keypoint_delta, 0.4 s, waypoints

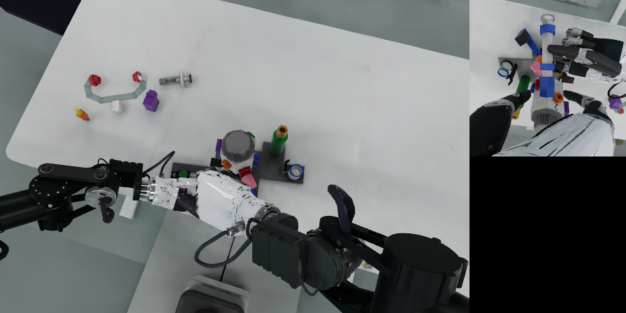R -20 564 85, 10 93 35, -99 6 12, 41, tips -1 97 197, -1 168 206, -11 117 143, -31 122 144, -48 129 144. L -18 621 58, 80 -36 -49, 59 64 49, 14, tips 26 108 197, 28 155 205, 31 119 145, 50 121 142, 66 128 140. Camera 760, -2 96 27, 100 2 0

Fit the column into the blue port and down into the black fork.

R503517504496501500505501498t500500500 L500500501492491492508509505t500500500r500500500
